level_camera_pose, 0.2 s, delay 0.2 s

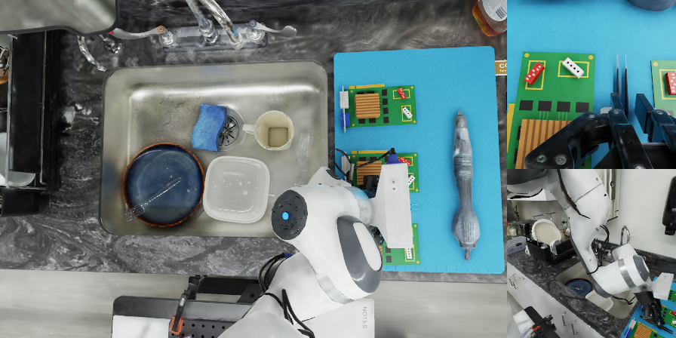R 169 838 -16, 57 82 2, 3 0 -100, 20. Camera 865, -13 99 8, 99 13 0
R542709246557582502503500400020

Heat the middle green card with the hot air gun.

R539696247552586501493505400020
